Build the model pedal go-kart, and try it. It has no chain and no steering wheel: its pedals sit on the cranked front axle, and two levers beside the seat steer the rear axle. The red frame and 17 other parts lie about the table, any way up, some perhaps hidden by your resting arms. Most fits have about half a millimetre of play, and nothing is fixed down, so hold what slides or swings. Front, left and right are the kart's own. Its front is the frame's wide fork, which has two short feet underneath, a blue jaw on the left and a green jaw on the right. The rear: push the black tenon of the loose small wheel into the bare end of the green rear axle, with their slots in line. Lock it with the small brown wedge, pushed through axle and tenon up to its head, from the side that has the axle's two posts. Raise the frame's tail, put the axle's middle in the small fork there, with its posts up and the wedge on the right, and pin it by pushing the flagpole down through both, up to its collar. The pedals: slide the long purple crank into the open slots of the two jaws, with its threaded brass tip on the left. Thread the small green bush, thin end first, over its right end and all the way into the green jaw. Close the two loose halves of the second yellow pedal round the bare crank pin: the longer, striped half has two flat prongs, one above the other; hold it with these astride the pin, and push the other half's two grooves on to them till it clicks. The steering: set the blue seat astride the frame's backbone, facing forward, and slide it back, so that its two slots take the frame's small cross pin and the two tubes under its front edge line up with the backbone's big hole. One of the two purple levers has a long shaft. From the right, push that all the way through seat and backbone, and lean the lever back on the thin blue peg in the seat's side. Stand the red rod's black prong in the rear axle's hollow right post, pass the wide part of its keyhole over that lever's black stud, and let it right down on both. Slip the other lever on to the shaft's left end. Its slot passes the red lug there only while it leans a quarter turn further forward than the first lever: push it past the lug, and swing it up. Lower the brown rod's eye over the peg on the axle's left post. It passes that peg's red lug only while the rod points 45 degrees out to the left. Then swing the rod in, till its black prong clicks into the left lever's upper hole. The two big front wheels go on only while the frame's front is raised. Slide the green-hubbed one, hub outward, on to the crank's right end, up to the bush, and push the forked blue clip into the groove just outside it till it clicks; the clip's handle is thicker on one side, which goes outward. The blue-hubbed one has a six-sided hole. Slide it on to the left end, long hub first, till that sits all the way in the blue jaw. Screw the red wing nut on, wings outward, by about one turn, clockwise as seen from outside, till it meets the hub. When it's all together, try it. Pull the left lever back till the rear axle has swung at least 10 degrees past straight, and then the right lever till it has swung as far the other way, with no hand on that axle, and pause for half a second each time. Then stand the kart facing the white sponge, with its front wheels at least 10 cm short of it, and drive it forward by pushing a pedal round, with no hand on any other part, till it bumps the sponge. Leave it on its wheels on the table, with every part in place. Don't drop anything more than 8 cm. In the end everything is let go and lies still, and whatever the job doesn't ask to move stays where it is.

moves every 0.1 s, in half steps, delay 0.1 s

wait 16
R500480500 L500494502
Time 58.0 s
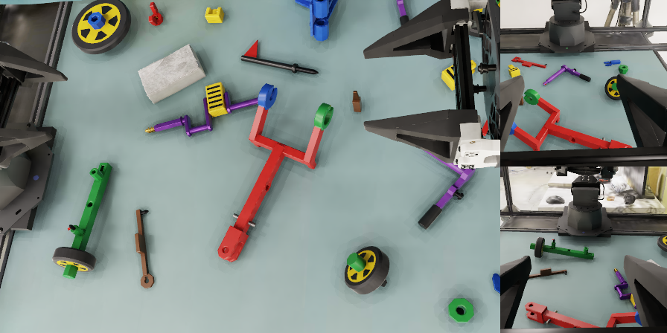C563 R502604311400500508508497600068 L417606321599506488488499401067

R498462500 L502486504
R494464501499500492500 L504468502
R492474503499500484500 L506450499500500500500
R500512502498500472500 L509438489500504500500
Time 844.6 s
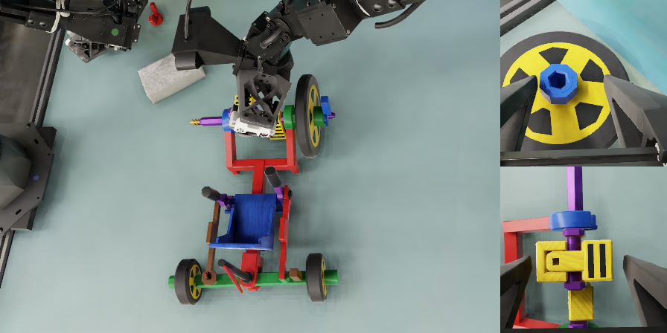C563 R458658339451587499512508599067 L386664403444552565574496567048

R490492499 L482512496497502508500
R492490499 L486512495497502508500
R492490499 L486510495497502510500
R492490499 L486510495497502510500
R492490499 L486510495497502508500
R492490499 L486510495497502508500
R492490499 L486510495497502508500
R492490499 L486510495497502508500
R494492499 L486510495497502508500
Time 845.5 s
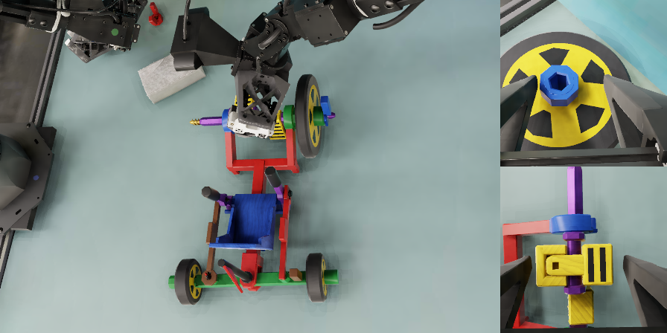C563 R457658339451587499512508599067 L386664403444552565574496567048

R496496498 L486508495499502508500
R498496498 L486510495497502510500
L486510495497504510500
L486510495497502510500
L488508495497502510500
L488508495497502508500
L490508495497502508500
L488508495497502508500
L490508495497502508500
L490508495497502508500
L490508495497502508500
L490508497497504508500
L490508497497502508500
L490506497497502508500
L490508497497502508500
L490508497497502508500
L490508497497502508500
L490506497499502508500
L490506497499502508500
L490508497497502508500
L492506497497504508500
L492506497497502508500
L492506497497502508500
L492504499499502508500
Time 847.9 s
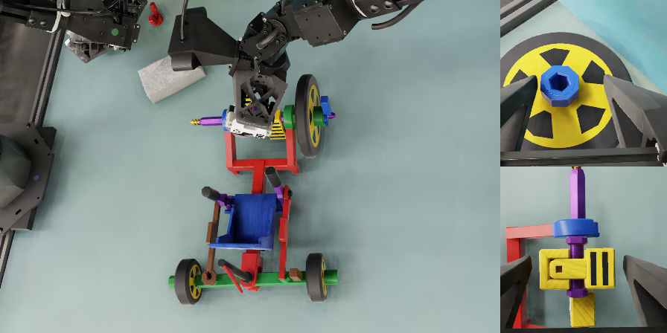C563 R456657339450587499511508599067 L385664403444552565574497567048

L494506499499502508500
L494506499499502508500
L494506497499504508500
L492506497499504508500
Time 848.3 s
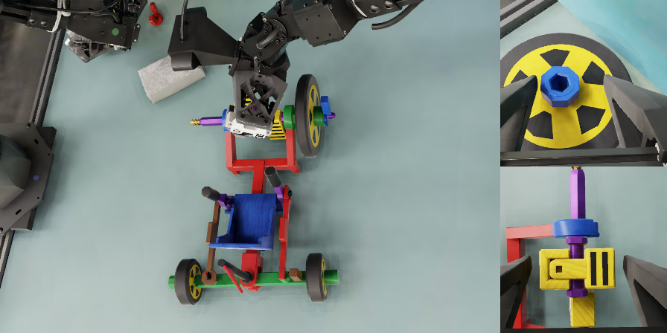C563 R456657339450587499511508599067 L385664403444552565574497567048

L492508497497502508500
L492508497497502508500
L492508497497502506500
L492508497497502508500
L492508497497502508500
L492506497499502508500
L492506497499502508500
L490508497497504508500
L488510495497504508500
L485512493497504510500
L483512493497504510500
L479514492495504512500
L479516492495504512500
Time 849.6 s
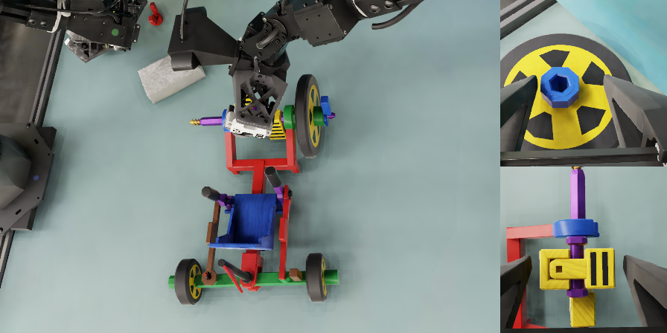C563 R456657339450587499511508599067 L385664403444551565574497567048

L481516492497504512500
L481514492497504510500
L483510493497504510500
L485510493497504510500
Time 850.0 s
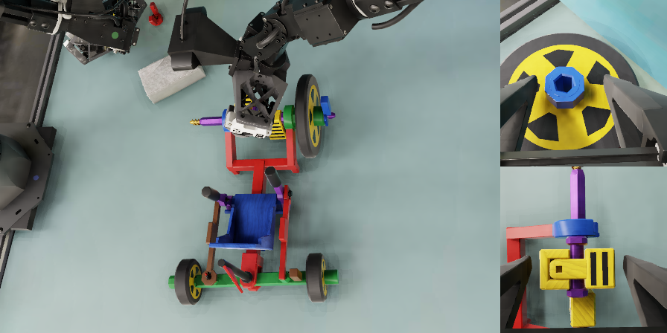C563 R456657339450587499511508599067 L384665403444551565575498566048

L487510493497502508500
L487510493497502508500
L485510493497504508500
L487510493497502508500
L485510493497502508500
L485508493497502510500
L487508493497502508500
L487510493497502508500
L488508495497502508500
L488508495497502508500
L485508493497502508500
L488508495497502508500
L487508493497502508500
L483510491497502510500
L481512492497502510500
L481512492497502510500
L483512491497502510500
L483510493497502510500
L483510493497504510500
L483510493497504510500
L485510493497502510500
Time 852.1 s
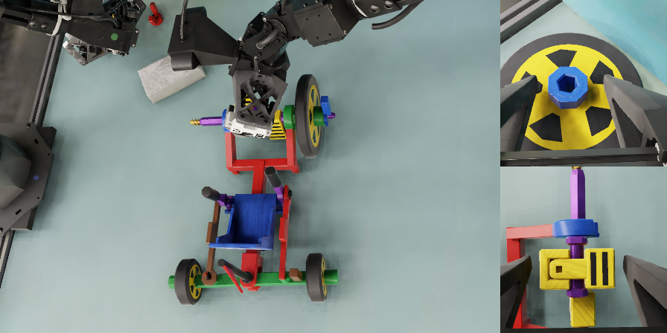C563 R456657339450587499511508599067 L384665403443551565575499566048

L487510493497502510500
L487510493497502508500
L487510493497502508500
L487508493497502508500
L487510493497502508500
L487510493497502508500
L487510493497502508500
L487508493497502508500
L487510493497502508500
R500500500500500500472 L487510493497502508467
R500502500500500500472 L487508493497502508467
R500502500500500500484 L487510493497502508479
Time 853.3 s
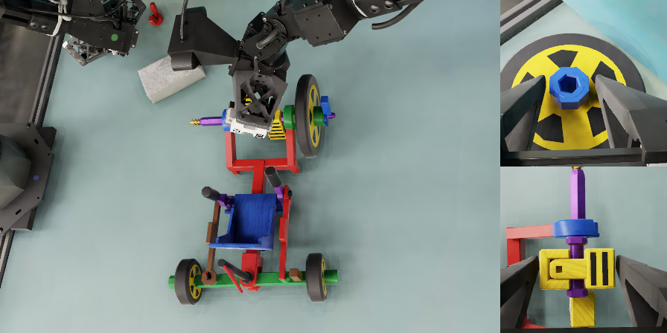C563 R456657339450587499511508599053 L384665403443550565575499566032

R500500500500500500490 L487510493497502508488
R500500500500500500490 L487508493497502508488
R500500500500500500490 L487510493497502508488
L485510493497502508490
L487508493497502508490
L487510493497502508490
L485510493497502508490
L487508493497502508490
L487510493497502508490
L487510493497502508490
L487510493497502508490
L487508493497502508490
L487508493497502508490
L487510493497502508490
L489494491497502508490
L493478491497504508490
L491456485497500506490
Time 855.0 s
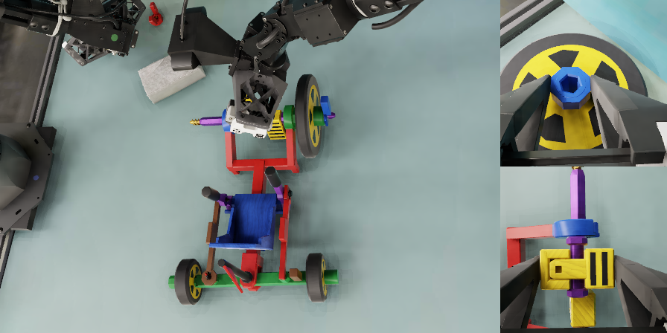C563 R456657339450587499511508599051 L383665402443550565575501566028

L490438479496498502490
L479450462488486495490
L467470449479476490490
L467490441473472486490
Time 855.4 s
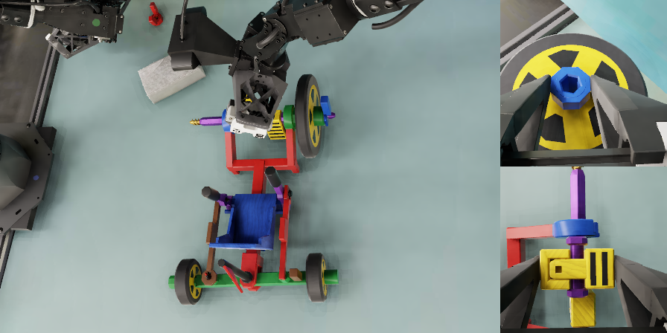C563 R456657339450587499511508599051 L381656398441555559571502570028

L469500440471472484490
R500498500 L475508440470472482490
R500496498 L481510439470472480490
R500494498 L491512439470472478490
